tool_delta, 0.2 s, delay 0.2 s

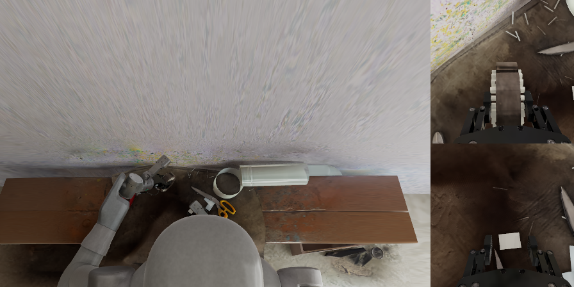R -84 1303 268, -58 63 52, 67 1 74, 45. L -218 1193 392, 35 86 38, 75 -1 -66, 39. Camera 1339, 2 90 44, 100 -2 0

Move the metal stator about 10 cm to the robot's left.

R499501500500500499499 L506498497501501501461
